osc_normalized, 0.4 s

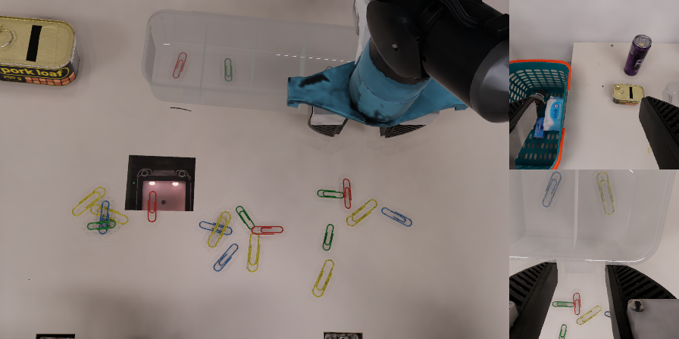R 291 -171 46, 11 -3 -99, -1 -100 3, 42. L 213 289 339, 80 0 -60, 1 -100 2, 94. Camera 7 -11 699, 34 -7 -94, -1 -100 7

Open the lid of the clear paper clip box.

[0.000, -0.001, -0.002, 0.004, 0.002, -0.001, 0.30, 0.000, 0.000, 0.000, 0.000, 0.000, 0.000, -1.00]
